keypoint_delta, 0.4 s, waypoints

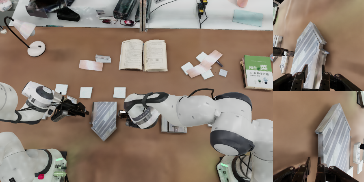R -115 1097 278, -67 74 0, -74 -67 0, 19. L -325 1051 282, 66 72 -21, -75 64 -18, 35. Camera 1129, -1 93 38, 100 1 0

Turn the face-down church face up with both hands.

R498505501504503500498497500 L503533500527477507475521494
